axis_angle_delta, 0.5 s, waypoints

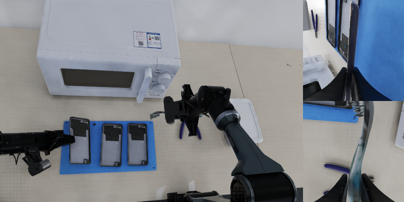R 283 -289 147, 17 3 -98, 98 4 17, 15. L 222 73 77, 18 -84 -51, -2 52 -85, 6. Camera -5 -10 867, 41 -22 -88, -8 -98 21

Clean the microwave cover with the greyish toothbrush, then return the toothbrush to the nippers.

right position: -0.5 -6.1 -7.0; rotation: -0.38 0.92 -0.04 12.4; gripper: 0.0
left position: 0.2 1.2 -3.8; rotation: 0.74 0.05 -0.67 3.1; gripper: 0.0
